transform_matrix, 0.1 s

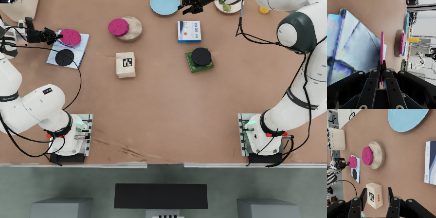R 584 -88 243, 1 77 -64, -1 -64 -77, 43. L 564 647 52, 26 -89 -37, 11 -36 93, 5. Camera -230 13 1121, 29 0 -96, 0 -100 0
right matrix: 1.000 -0.009 0.012 0.584 -0.015 -0.643 0.766 -0.088 0.001 -0.766 -0.643 0.243; gripper: 0.043
left matrix: 0.959 0.107 0.261 0.564 0.282 -0.356 -0.891 0.647 -0.002 0.928 -0.372 0.052; gripper: 0.005

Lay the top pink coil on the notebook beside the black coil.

right matrix: 1.000 -0.010 0.012 0.584 -0.015 -0.643 0.766 -0.088 0.001 -0.766 -0.643 0.243; gripper: 0.044
left matrix: 0.959 0.126 0.253 0.562 0.283 -0.413 -0.866 0.649 -0.004 0.902 -0.432 0.047; gripper: 0.044
